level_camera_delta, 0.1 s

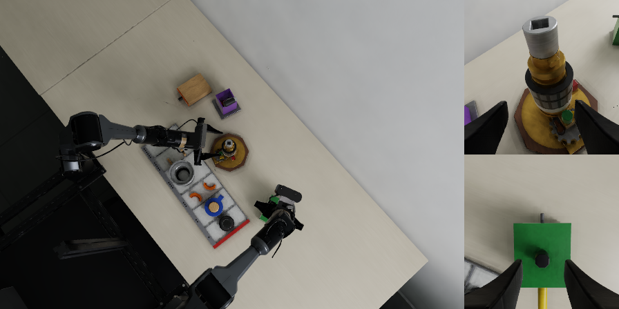R 157 1260 64, 11 98 19, 88 0 -47, 43. L -47 1292 301, 86 51 1, -7 14 -99, 71. Camera 1387, 0 98 20, 100 0 0

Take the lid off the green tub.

R500501500500500501499 L503501492489509489506
